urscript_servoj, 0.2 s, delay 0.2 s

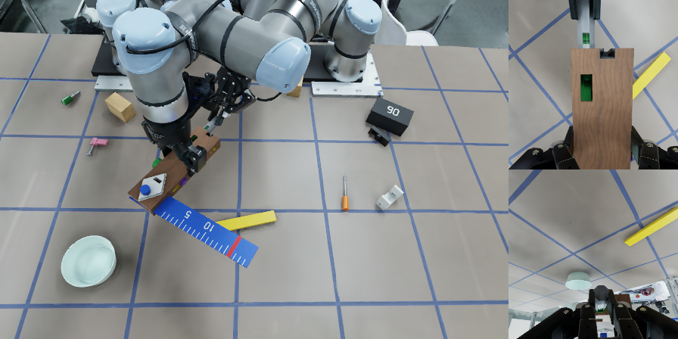R joints 134 -83 115 -135 -135 -105, 419 -58 231, 58 -42 -70, 58 81 0, 18. L joints -122 -123 -64 -82 91 184, 543 -127 231, 2 -1 -100, 58 81 0, 63. Camera 891 -2 803, -51 5 -86, 1 100 5
servoj([2.3304, -1.4443, 2.0146, -2.3567, -2.3600, -1.8405]) # right
rq_move(203) # right
servoj([-2.1380, -2.1521, -1.1134, -1.4336, 1.5872, 3.2075]) # left
rq_move(71) # left

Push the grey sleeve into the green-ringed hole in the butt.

servoj([2.3182, -1.4447, 2.0183, -2.3728, -2.3573, -1.8591]) # right
rq_move(255) # right
rq_move(188) # left
